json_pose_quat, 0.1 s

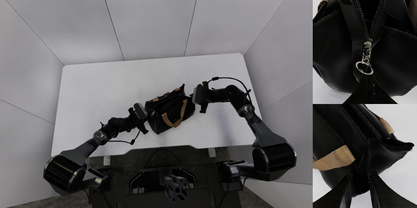R 331 -155 195, 29 55 -78, 96 -20 21, 20. L 267 67 133, 35 -62 -70, -87 -50 1, 0. Camera 10 29 991, 36 -1 -93, -6 -100 -1
{"right": {"position": [0.331, -0.155, 0.195], "rotation": [0.122, -0.712, -0.620, -0.307], "gripper": 0.020}, "left": {"position": [0.267, 0.067, 0.133], "rotation": [0.196, 0.799, -0.462, 0.333], "gripper": 0.000}}

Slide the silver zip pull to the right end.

{"right": {"position": [0.330, -0.156, 0.191], "rotation": [0.120, -0.708, -0.627, -0.302], "gripper": 0.000}, "left": {"position": [0.267, 0.058, 0.132], "rotation": [0.199, 0.795, -0.469, 0.330]}}
